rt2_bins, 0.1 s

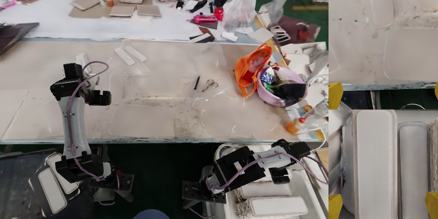R 116 -536 110, 3 -39 -92, -99 -13 3, 85. L 279 314 292, 50 5 -86, 10 -99 0, 94. Camera -157 -26 923, 55 4 -83, 11 -99 3

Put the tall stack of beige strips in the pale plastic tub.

0 114 131 143 124 127 128 6 128 128 128 128 128 128 1
